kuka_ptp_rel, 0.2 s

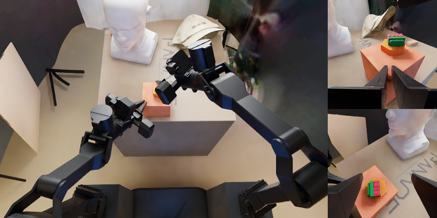R joints 28 93 71 -16 -18 -11, 384 14 185, 51 62 -59, 76 -65 -3, 74. L joints -16 75 18 37 22 8, 320 94 109, 74 -59 -31, -63 -78 0, 6. Camera -8 24 785, 41 0 -91, -1 -100 -1

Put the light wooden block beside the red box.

R: PTP_REL {A1 -1.67, A2 2.31, A3 1.61, A4 -2.54, A5 2.53, A6 3.99}
R: GRIP(73.6)
L: PTP_REL {A1 0.02, A2 0.03, A3 0.21, A4 -0.19, A5 0.01, A6 0.01}
L: GRIP(6.2)
